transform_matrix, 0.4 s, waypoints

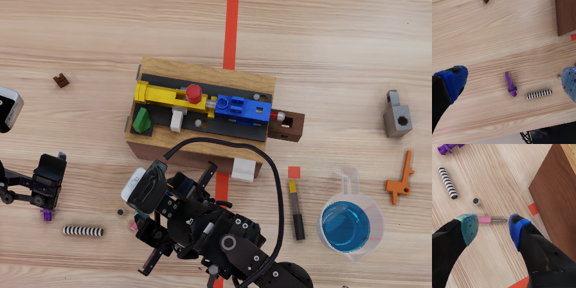R 221 104 89, 33 61 -72, 87 -49 -1, 31. L 268 255 177, 48 -10 -87, -27 -96 -4, 94. Camera 128 1 819, 24 1 -97, 6 -100 0
right matrix: 0.359 0.873 0.330 0.221 0.628 -0.487 0.606 0.104 0.690 -0.010 -0.724 0.089; gripper: 0.031
left matrix: 0.834 -0.266 0.484 0.268 -0.248 -0.963 -0.101 0.255 0.493 -0.036 -0.869 0.177; gripper: 0.094

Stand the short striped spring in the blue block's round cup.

right matrix: 0.312 0.911 0.269 0.193 0.678 -0.412 0.609 0.125 0.666 -0.008 -0.746 0.056; gripper: 0.032
left matrix: 0.839 -0.265 0.476 0.272 -0.248 -0.964 -0.101 0.260 0.485 -0.033 -0.874 0.183; gripper: 0.095
